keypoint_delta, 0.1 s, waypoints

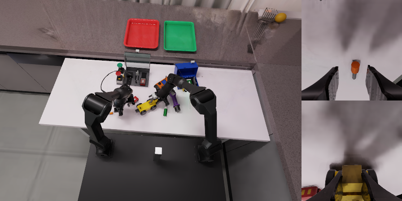R 62 962 485, -42 88 -22, 47 1 -88, 22. L -200 943 421, -39 92 -7, 23 2 -97, 35. Camera 995, 2 89 46, 100 -2 0

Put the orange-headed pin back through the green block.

R501500498509500483488500522 L494503495487493489486495498
